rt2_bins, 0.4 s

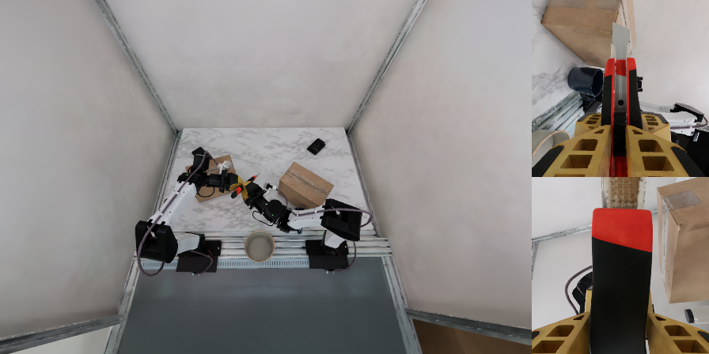R 217 85 235, 71 70 10, -9 23 -97, 37. L 233 99 237, 3 -96 -29, 8 -28 96, 9. Camera -157 1 984, 49 -1 -87, -1 -100 1

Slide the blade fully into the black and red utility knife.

0 124 131 129 128 127 133 255 128 128 128 127 127 128 255
